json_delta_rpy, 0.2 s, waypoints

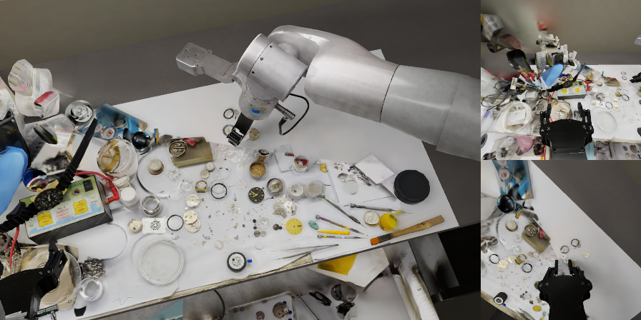R 562 -80 37, 18 11 -98, 49 -87 -1, 27. L 460 311 159, 81 -10 -58, -14 -99 -3, 70. Camera 194 105 847, 36 -18 -92, -45 -90 0

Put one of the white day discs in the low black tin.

{"right": {"position": {"x": 1.4, "y": -0.8, "z": 1.0}, "rotation": {"roll": -0.4, "pitch": -0.6, "yaw": 0.4}, "grip": 0.37}, "left": {"position": {"x": -0.1, "y": -0.1, "z": 0.2}}}
